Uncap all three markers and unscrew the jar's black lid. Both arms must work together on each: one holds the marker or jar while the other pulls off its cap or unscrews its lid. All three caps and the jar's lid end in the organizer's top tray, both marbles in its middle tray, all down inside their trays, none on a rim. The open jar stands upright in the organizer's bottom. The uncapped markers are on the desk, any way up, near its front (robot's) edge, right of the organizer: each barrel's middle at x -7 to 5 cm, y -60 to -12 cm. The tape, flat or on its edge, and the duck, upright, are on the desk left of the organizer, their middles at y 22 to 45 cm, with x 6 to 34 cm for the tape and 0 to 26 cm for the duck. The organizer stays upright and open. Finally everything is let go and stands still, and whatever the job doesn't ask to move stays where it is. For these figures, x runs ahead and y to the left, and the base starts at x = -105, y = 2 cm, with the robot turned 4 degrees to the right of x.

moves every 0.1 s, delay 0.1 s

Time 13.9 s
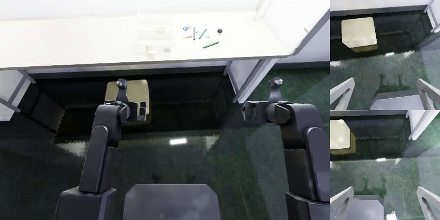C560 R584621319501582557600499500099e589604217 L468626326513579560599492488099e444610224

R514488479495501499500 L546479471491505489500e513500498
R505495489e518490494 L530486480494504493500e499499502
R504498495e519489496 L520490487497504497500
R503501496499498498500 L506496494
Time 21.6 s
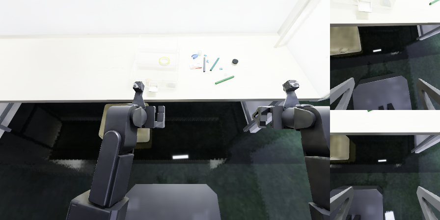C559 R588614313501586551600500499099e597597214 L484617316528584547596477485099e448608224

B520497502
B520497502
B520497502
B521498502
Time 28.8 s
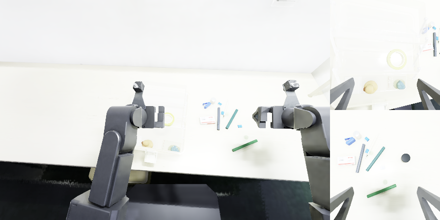C559 R589615313500586551600500500099e599598214 L486618315528584547596477485099e450609223

B506500500
hold
hold
hold
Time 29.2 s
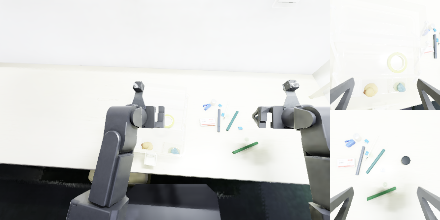C559 R588615312500586551600500500099e597598214 L485618315528584547596477485099e449609223

R497506503497503501495 L510498499497500497494
R494512505494507502495 L520496498495500494494
R486529513488515504480 L545492497489499485480e521500518
R476541522484521508483e467516546 L568488496484499477484e534499525
R467550528481523511472e462514556 L578488497483501477475
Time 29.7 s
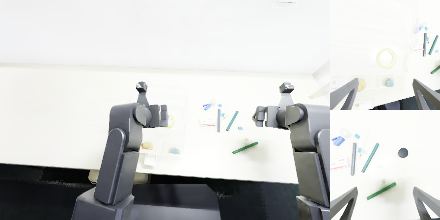C559 R587622313506592540598501482081e593600219 L494616313538584538592462491080e454609226

R473553525477524508483 L580491495481499476484
R472550524479523509477 L576493494481499476477e542493517
R484529515488508503488e506491539 L545497497489501487487e511496517
R496525511489509500493 L534499499491502492493
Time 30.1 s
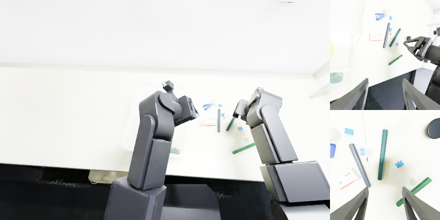C559 R576640322502599513587505452048e586602240 L523611310565573520574433504049e471607232

R496520509490511502496 L528501498490500491496
R491518512491508502500e497491531 L529500498491500492500e507496511
R492505510497503501500 L519497500496500495500e499498511
R496502505 L506500501
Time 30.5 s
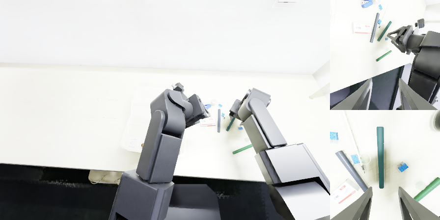C559 R576648324501600502581500441040e587600248 L532610309573567513566426512041e473606236

R496499504 L500504500
R496498504 L500504500
R496498504 L501504499
R496498504 L501504499
R496497504 L500503500
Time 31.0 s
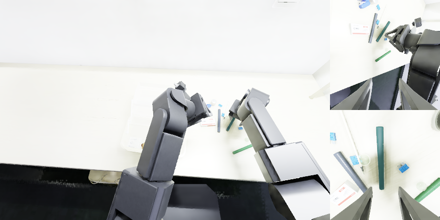C559 R576649324502600501580499441040e587599249 L533610309573568513567426511041e473606237

R496498504
R496499502
R497499501
hold
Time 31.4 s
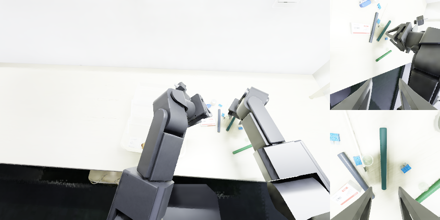C559 R575648325501600501581500441040e586599250 L533611309572568512567427512041e473606237

hold
hold
R500507498
R501514497
R499523495
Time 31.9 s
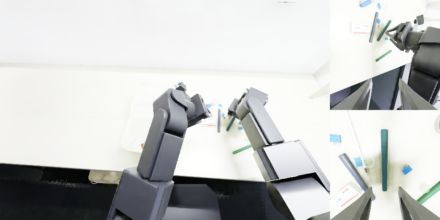C559 R575649325502600502581500441040e586599250 L533611309572568512567427512041e473606237

R501528495
R502527496e501497504
R502523497497501500500e503496507
R507510500
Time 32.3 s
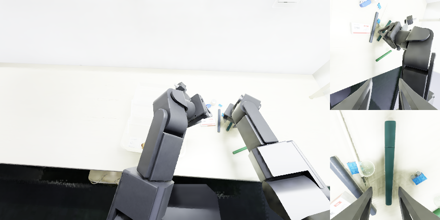C559 R573659325499600502581502441040e584600251 L533611309572568512567427512041e472606237

R509501502
R508500499
R507500498
R507500498
R507500498
R507500499
R507500499
R507500499
R506500499
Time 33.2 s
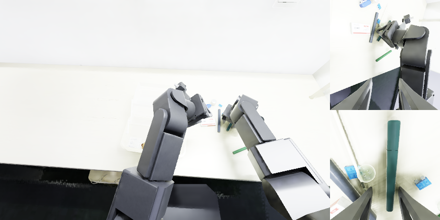C559 R573661326500600501581500441040e584599252 L533611309572568512567427512041e472606237

R505500498
R503500498
R503500499
hold
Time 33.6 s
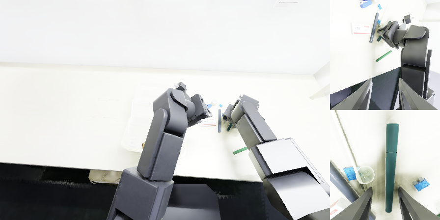C559 R581661326501600501582500442040e593600253 L540611309572568513567427512041e481607237

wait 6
R501490499
R501480500
R501467507
R495459513504498501500
R505469526504498502500e517484520
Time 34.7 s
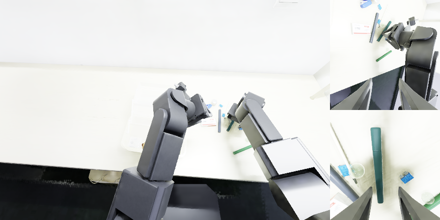C559 R584656325502600497580497440040e596598254 L540611309572568513567427512041e481607237

R517479539505499501500e518478530
R524487534
R514495520
R499501507
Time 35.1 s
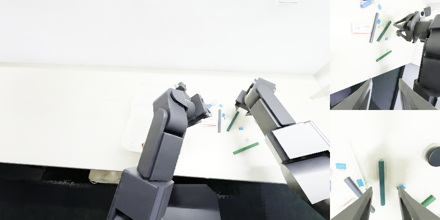C559 R592648336503600502581499441040e602592261 L540611309572568513567427512041e481607237

R493501502
R490496505
R489495505501499503500
R489495505501499503500
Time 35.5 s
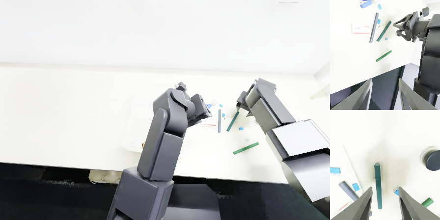C559 R594650336503600500580498441040e602591262 L540611309572568513567427512041e480607237

R492495505
R492496504
R493498502
R495499501
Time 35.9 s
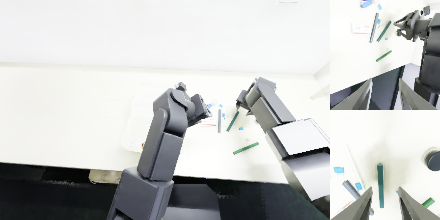C559 R593649337502600501581499441040e602591263 L540611309572568513567427512041e480607237

R498498501
R499498501
R499498501
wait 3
R494499494
R489499487
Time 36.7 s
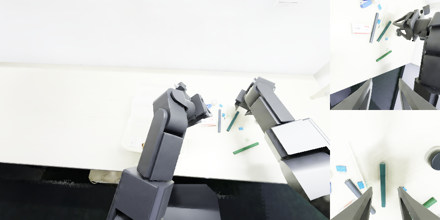C559 R592649337501600501581500441040e602592262 L540611309572568513567427512041e481607237

R479501475
R473507461e504508475
R474509463498497499500e507504480
R485504475499496498500
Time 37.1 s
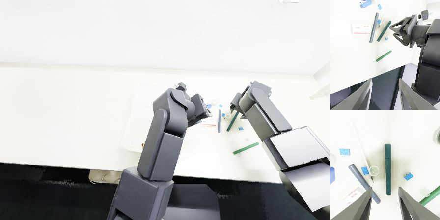C559 R582648330499600502580502440040e601594258 L540611309572568513567427512041e480607237

R505500488
R509503491
R509506490498500497500
R509506490498500497500
